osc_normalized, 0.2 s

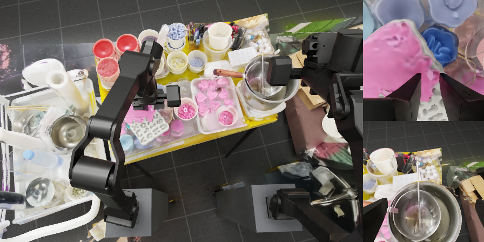R 346 -231 290, 76 0 -65, 0 -100 0, 86. L 310 151 93, -4 0 -100, 4 -100 0, 18. Camera 34 59 820, 30 0 -95, -3 -100 -1

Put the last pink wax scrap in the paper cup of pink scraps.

[0.000, 0.000, 0.000, 0.000, 0.000, 0.000, -1.00, -0.004, 0.002, -0.032, 0.000, 0.000, 0.000, 0.57]
